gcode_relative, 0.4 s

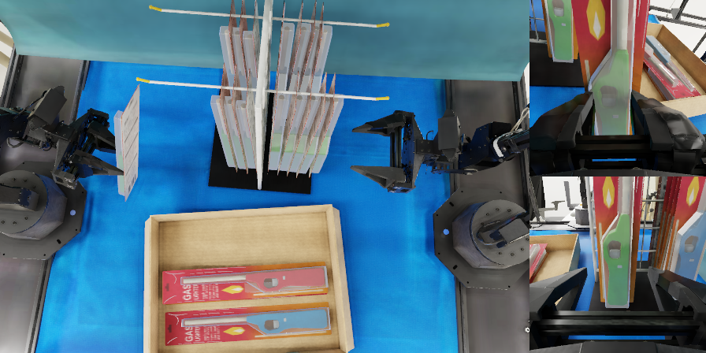R 136 -184 150, 3 100 1, 100 -3 0, 69. L 84 262 142, -25 -95 -20, -95 20 24, 36. Camera -141 -16 916, 27 1 -96, 6 -100 1

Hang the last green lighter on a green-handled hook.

T1 G91 G1 X0.0 Y0.0 Z0.0 A0.0 B0.0 C0.0 S70.2
T2 G91 G1 X34.5 Y-12.3 Z17.8 A-7.9 B-6.9 C7.5 S0.0
